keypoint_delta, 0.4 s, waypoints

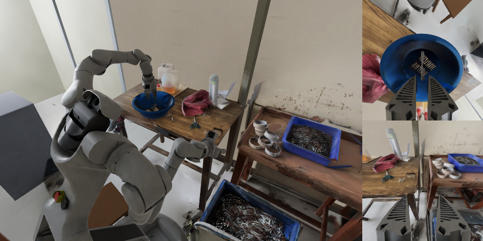R 212 753 785, 44 59 67, 84 0 -55, 97. L -227 686 1273, -1 94 35, -100 0 -1, 37. Camera 850, 0 58 82, 100 0 0

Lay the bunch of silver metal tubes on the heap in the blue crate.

R541508658457526480480527502 L500500500495500500504500500
